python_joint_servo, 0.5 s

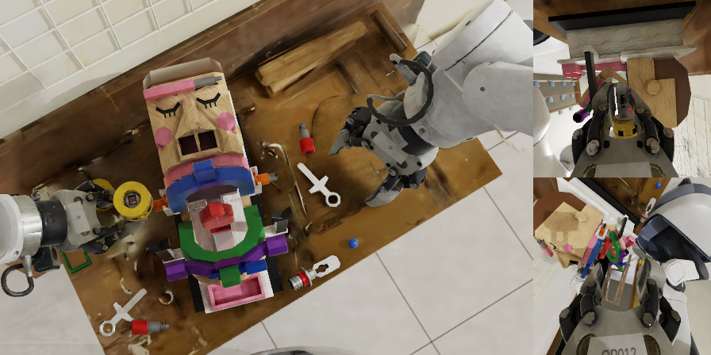R joints 14 -33 -34 -109 121 52 -8, 363 -154 320, -2 42 -91, -83 -52 -22, 64. L joints 33 -54 17 -62 -120 33 -27, 416 126 168, 5 -77 -64, 100 1 8, 22. Camera 175 1 1114, 25 -6 -97, -25 -97 0
right.servo_j([0.245, -0.571, -0.588, -1.899, 2.107, 0.913, -0.137])
right.gripper.move(0.064)
left.servo_j([0.569, -0.938, 0.299, -1.081, -2.096, 0.574, -0.473])
left.gripper.move(0.022)

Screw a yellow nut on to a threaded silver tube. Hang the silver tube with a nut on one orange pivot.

left.servo_j([0.575, -0.954, 0.298, -1.061, -2.087, 0.577, -0.496])
left.gripper.move(0.008)
